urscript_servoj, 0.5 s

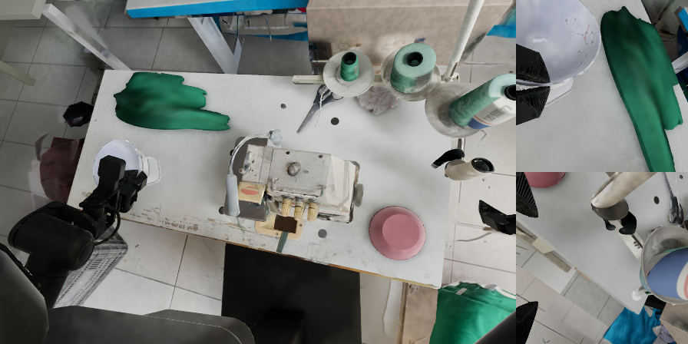R joints 11 -15 -50 -81 31 5 80, 269 -535 115, 49 30 -81, 50 -87 -2, 95. L joints 33 30 0 -129 7 59 8, 307 364 114, 57 19 -80, -24 -89 -39, 4. Camera 154 -211 858, 20 26 -94, 5 -96 -26
servoj([0.1946, -0.2673, -0.8647, -1.4200, 0.5324, 0.0898, 1.3961]) # right
rq_move(0) # right
servoj([0.5742, 0.5205, -0.0005, -2.2527, 0.1191, 1.0243, 0.1383]) # left
rq_move(244) # left

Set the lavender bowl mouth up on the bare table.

servoj([0.5896, 0.5274, 0.0443, -2.3636, 0.1383, 1.1259, 0.1244]) # left
rq_move(255) # left
